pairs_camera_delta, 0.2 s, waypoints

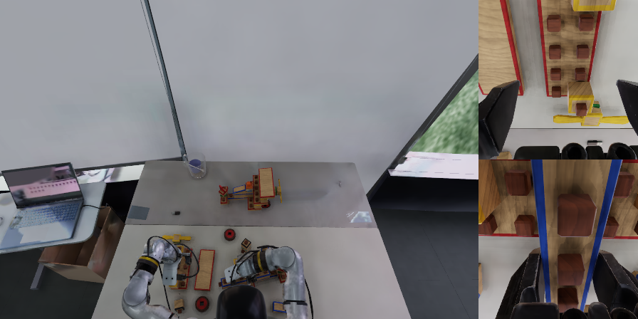R 56 459 983, 21 62 75, -23 -72 66, 31. L -237 403 975, 3 54 84, -100 0 3, 77. Camera 1086, -2 -65 -76

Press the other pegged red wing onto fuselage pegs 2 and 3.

R: position x=+1 y=+2 z=+0 rotation rx=-0.5 ry=+0.4 rz=-0.2 grip=-31 | L: position x=+0 y=+0 z=+0 grip=+1
